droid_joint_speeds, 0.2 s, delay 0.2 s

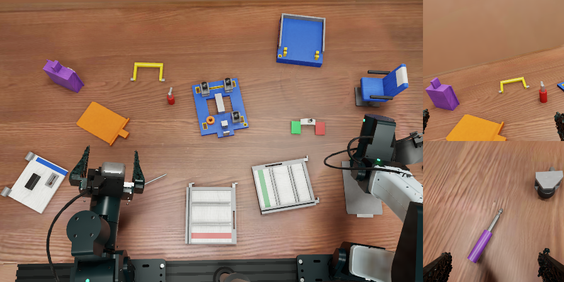R joints -10 83 27 2 39 57, 268 -406 65, 32 -70 -64, -95 -26 -19, 61. L joints 3 1 0 -5 5 15, 242 246 186, 100 -4 -8, -6 -97 -24, 90. Camera 18 46 899, 33 -1 -95, -3 -100 0

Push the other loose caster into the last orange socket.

[-0.22, 0.24, -0.04, 0.50, 0.02, -0.32, 0.32, 0.00, 0.00, 0.00, 0.00, 0.00, 0.00, 0.00]
